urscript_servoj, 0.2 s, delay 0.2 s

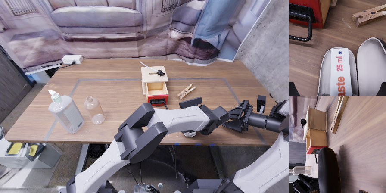R joints -46 110 66 -54 -66 -26, 291 -339 79, 62 68 -40, -4 -48 -88, 74. L joints -65 140 116 -50 -45 -76, 302 -182 20, 72 13 -68, 26 -96 10, 46. Camera -66 20 618, 69 1 -72, 1 -100 -1
servoj([-0.8036, 1.9282, 1.1557, -0.9489, -1.1543, -0.4596]) # right
rq_move(0) # right
servoj([-1.1317, 2.4361, 2.0168, -0.8781, -0.7837, -1.3266]) # left
rq_move(97) # left

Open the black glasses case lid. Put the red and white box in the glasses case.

servoj([-1.1326, 2.4084, 2.0905, -0.9455, -0.7718, -1.3258]) # left
rq_move(98) # left
